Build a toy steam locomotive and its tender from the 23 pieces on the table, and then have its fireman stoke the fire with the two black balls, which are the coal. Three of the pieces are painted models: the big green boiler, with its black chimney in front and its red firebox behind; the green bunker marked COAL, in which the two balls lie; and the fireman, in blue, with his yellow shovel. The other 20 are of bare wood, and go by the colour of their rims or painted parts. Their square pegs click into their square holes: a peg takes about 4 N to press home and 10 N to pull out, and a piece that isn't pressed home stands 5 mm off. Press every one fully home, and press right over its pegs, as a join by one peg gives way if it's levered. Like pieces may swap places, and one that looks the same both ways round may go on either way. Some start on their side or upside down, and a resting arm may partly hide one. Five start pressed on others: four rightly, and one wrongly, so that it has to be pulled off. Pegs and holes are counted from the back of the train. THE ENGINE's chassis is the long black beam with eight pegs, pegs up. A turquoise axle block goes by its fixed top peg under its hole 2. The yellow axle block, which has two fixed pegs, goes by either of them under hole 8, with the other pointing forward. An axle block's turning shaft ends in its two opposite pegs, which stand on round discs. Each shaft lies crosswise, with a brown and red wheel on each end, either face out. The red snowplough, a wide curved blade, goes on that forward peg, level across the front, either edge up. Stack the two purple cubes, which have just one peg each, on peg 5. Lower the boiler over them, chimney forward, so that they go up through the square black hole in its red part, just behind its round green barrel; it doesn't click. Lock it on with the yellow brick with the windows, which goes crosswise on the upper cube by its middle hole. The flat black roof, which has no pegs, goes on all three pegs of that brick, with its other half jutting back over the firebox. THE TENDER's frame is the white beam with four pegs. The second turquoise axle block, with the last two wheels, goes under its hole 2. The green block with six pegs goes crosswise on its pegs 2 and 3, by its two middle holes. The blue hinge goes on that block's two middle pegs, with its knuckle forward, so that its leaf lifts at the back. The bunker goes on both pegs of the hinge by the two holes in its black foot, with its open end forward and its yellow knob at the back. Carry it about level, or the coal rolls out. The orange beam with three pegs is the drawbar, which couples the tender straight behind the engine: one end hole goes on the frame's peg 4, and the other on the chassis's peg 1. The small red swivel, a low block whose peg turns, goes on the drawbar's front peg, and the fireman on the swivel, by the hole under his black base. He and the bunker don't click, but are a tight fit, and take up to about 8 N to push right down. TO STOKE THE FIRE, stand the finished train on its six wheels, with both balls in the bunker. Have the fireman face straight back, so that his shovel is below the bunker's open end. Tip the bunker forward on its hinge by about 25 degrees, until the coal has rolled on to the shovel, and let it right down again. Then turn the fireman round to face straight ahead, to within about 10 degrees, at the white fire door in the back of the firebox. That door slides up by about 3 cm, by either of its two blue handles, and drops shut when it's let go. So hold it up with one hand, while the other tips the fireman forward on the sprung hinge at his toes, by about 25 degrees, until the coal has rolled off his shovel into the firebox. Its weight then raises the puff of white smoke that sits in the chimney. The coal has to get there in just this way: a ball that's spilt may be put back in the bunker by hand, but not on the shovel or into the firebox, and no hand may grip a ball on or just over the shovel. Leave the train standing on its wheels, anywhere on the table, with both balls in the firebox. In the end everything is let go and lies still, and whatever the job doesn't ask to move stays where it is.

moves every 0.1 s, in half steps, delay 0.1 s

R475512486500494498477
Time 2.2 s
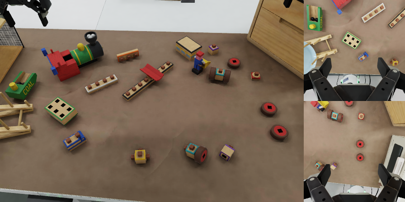C552 R589584384498600500600502503088e596540267 L416592385501600497600498495088e406537269

R451522474500490496477
R432532462501484494478
R421532453503478490495
R423528447505472486500
R431524446505472484500
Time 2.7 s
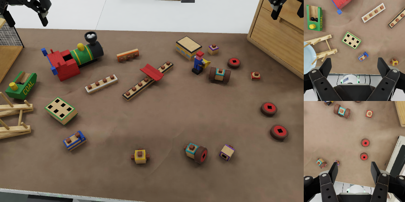C552 R578588381499600498599501511064e595539265 L416592385501600497600498495088e406537269

R433520446504468482500
R435518446504468482500
R435518448505466484500
R433516450503466484500
R433514450503464484500
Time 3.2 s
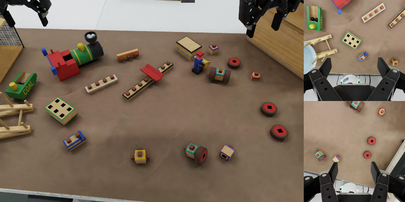C552 R562592372508600498595493529064e592538259 L416592385501600497600498495088e406537269

R431514452501464484500
R456508464503474488500
R456508464501474486500
R454506462501472486500
R442508455499468484500
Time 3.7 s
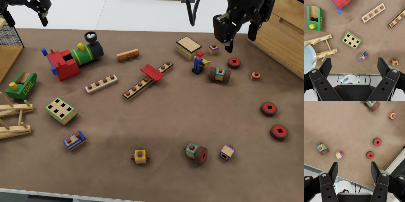C552 R549595364516599499588486546064e590538257 L416592385501600497600498495088e406537269

R456504464499476486500
R452506462497476486500
R450508462495474484500
R440512459492470483500
R453510472495476486500
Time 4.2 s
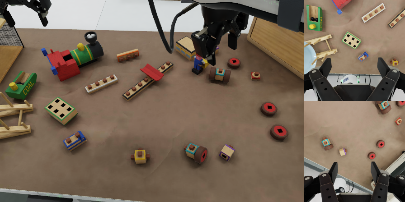C552 R537597357522598501579482559064e588538256 L416592385501600497600498495088e406537269

R447508473495474486500
R445508473493474487500
R435508470493470485500
R425512467490468483500
R421514467488466481500
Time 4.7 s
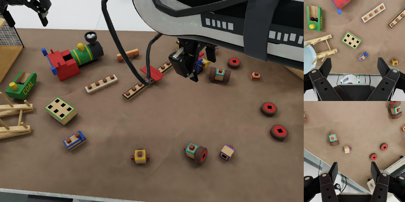C552 R525600349529596502566479572064e584539258 L416592385501600497600498495088e406537269

R423516471488468483500
R425522473488468483500
R425526475486466483500
R432526478486468483500
R430532478486468483500
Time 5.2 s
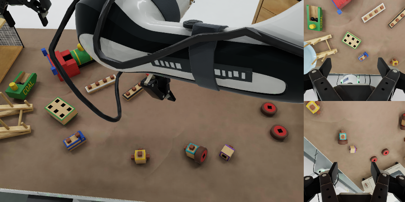C552 R511606341538592502549478585064e578542265 L416592385501600497600498495088e406537269

R430538478484468483500
R436536482484470483500
R438544484484470483500
R440552485482470484500
R447552487484472483500
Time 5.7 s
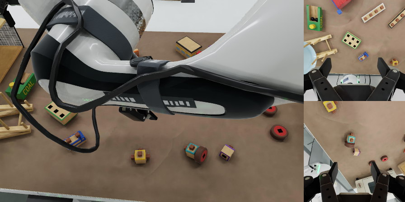C552 R499615334547588503530482594064e569547272 L416592385501600497600498495088e406537269

R451560488482472484500
R455568490482472484500
R457572492482472484500
R463578495483472486500
R468580497483474486500
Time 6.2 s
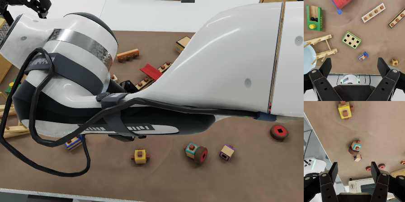C552 R491629330554584502512490599064e560554279 L416592385501600497600498495088e406537269

R472582499483474486500
R478556504487480489500
R483558508491486493500
R485554509494490497500
R487554511496492498500
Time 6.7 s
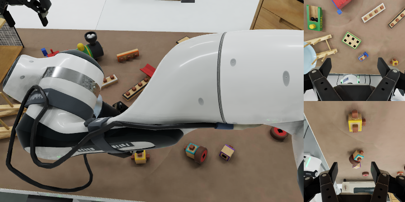C552 R488644328560580502499498600064e553561284 L416592385501600497600498495088e406537269

R485552511498492498500
R487544511500492498500
R489538511500492500500
R489530511502494502500
R491524511
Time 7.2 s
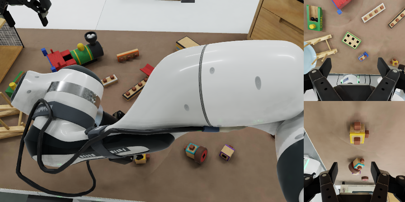C552 R487654328562579501497501600064e551565286 L416592385501600497600498495088e406537269

R495520513
R497518510
R499520510
R499522510
R501516512
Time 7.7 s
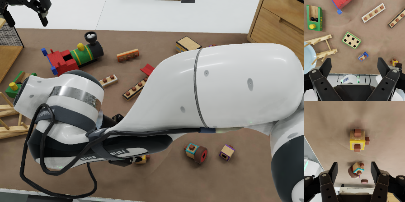C552 R486657328561579501496502600064e550567287 L416592385501600497600498495088e406537269

R501510512
R501506512
R499502512
R499502510
R501502508
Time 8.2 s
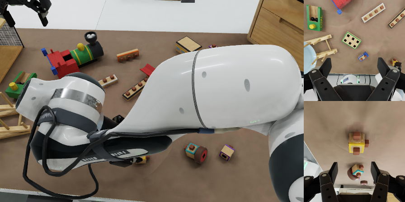C552 R486659328561579501496502600064e550567287 L416592385501600497600498495088e406537269

R502500504
hold
R502496500
R502494500
R502494500
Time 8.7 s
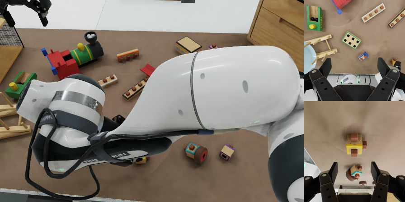C552 R486660329561579503495500600064e550567287 L416592385501600497600498495088e406537269

R502494500
R502496500
hold
hold
hold
hold
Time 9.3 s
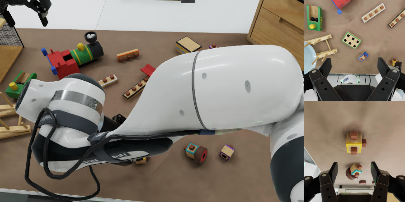C552 R486659329561579503495500600064e550567287 L416592385501600497600498495088e406537269

hold
R500518504
R501536508
R501550508
R499556506
R496546502
R494542501
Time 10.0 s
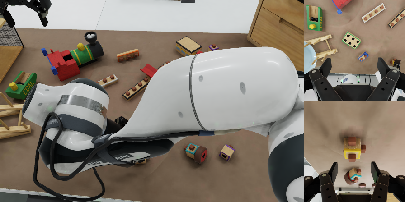C552 R487664330561579503495500600064e550567287 L416592385501600497600498495088e406537269

R492536501
R492534503
R492532503
R492526503
R492524503
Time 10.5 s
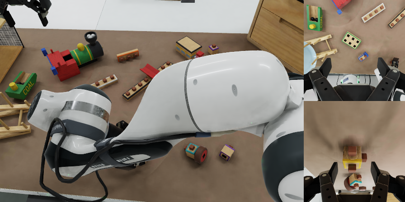C552 R487669330561579503495500600064e549569288 L416592385501600497600498495088e406537269

R492524503
R492524501
R492526501
R492522501
R492518501
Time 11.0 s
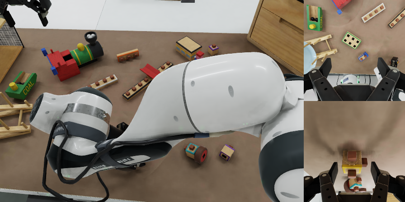C552 R487671330561579503495500600064e549570289 L416592385501600497600498495088e406537269

R492514503
R492512503
R492510503498502498460
R492508501498502500460
R492504503498502500460
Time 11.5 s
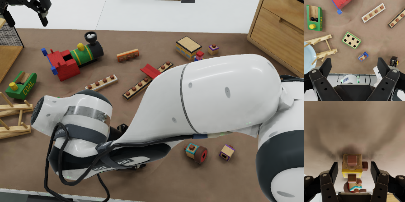C552 R487673330561579503495500600055e548571289 L416592385501600497600498495088e406537269

R494498503498502500460
R494498501500502500460
R498498500500502498460
R500498498500500498460
R502498496
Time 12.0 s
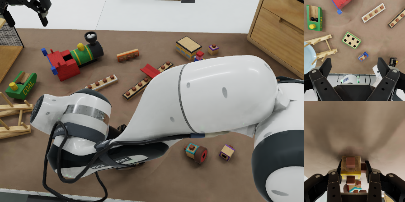C552 R486673331561579503496500600043e548572290 L416592385501600497600498495088e406537269

R502498498
R502498498
R502498498
R504498498
R504498498
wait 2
R506466501502504500490
R508436503504508500490
